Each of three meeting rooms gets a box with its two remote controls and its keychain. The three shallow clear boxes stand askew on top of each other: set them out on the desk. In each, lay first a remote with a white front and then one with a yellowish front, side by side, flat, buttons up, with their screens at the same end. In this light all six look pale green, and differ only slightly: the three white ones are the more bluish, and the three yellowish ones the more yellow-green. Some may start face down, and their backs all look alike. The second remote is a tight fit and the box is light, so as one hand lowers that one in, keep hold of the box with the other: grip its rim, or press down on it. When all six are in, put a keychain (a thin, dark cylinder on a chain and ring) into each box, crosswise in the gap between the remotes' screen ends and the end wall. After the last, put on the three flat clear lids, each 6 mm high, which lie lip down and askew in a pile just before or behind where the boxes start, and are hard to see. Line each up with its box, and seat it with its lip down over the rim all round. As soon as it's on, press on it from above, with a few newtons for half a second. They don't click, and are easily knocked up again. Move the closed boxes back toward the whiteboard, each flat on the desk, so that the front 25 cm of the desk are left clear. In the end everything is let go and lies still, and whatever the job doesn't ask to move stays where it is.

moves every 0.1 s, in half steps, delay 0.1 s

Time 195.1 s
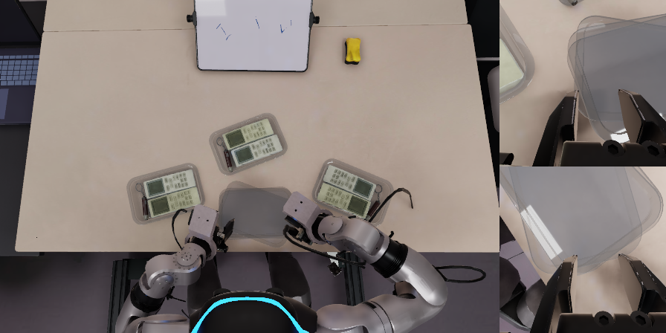C578 R521706262452586519557514581036e573659230 L483706266537572558592481466037e438685211

R488494483491496504500 L519488483490510482500
R488484483491496504500 L520478485492510486500
R486472487494496507500 L519470489495506489500
R473456494498492510500 L506454498499502494500
R464446498500486509500 L496446500501500493500
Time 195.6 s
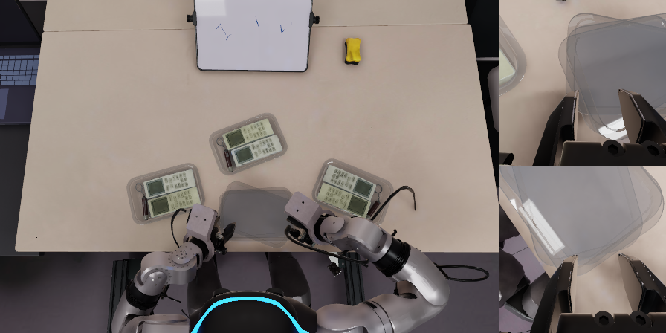C578 R522704261454587516557515580036e572658231 L484704264543573553590473464037e436683212

R446454502497474508500e481474556 L477450503501498493500
R433466505494468507500e468480568 L463460505500496491500
R417486505490464507500 L448472510499492492500e456452478
R414498502485466506500 L438478514499492492500e459452472
R413500510487470506500 L438480518500492489500
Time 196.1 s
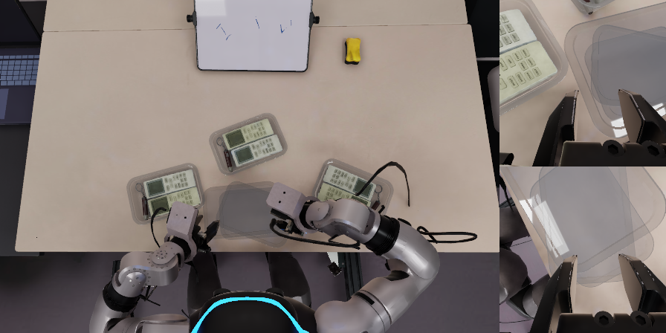C578 R512696266451587509542514590036e567653244 L473698264539575553592474470037e429676212

R413498516489474505500e430484565 L438480523502490488500
R408496518487480506500e428476560 L435482522500490491500
R406494519488484507500 L433484520499490492500e482468488
R406496519487492506500 L433486520495490493500e481466495
R407494523489496505500 L433484522495490493500
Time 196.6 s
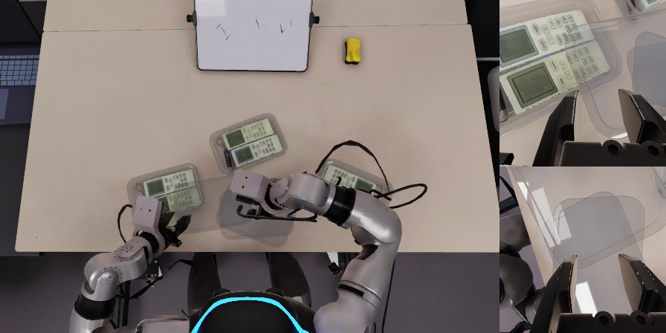C578 R496697271452588496529521593036e551651257 L457697267536577553593471480037e424669207

R405490522489500505500 L434484524496490491500
R410488524489502505500 L437484521496492491500
R432488514492502506500e438472514 L459484516499494494500
R438488512493500505500 L466484517499496494500
R441488506492500506500 L470484515500496496500
